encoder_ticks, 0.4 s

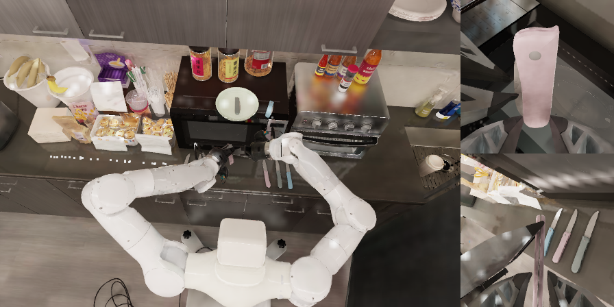R joints -8 -47 18 -93 158 47 -35, 475 43 238, 15 80 -58, 29 -60 -75, 12. L joints -56 -52 58 -126 -5 28 -14, 509 77 231, 80 -31 -51, -13 75 -65, 20. Camera -84 34 1216, 50 3 -87, 10 -100 2
1957,1511,2256,990,3851,2578,1646,12,1414,1460,2708,613,1996,2361,1886,20

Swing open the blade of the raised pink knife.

1957,1511,2257,990,3851,2578,1645,0,1414,1460,2709,613,1996,2361,1886,0
